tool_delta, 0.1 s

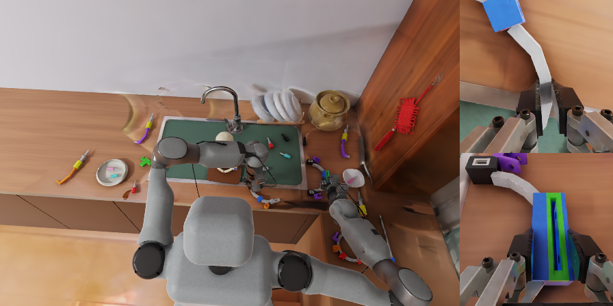R 489 1210 640, 12 61 78, 99 -2 -13, 31. L 108 1212 585, 0 100 1, -97 0 -23, 10. Camera 1227, 0 84 55, 100 0 0

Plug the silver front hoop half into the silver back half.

R510500492500500500490 L500500493500500500490
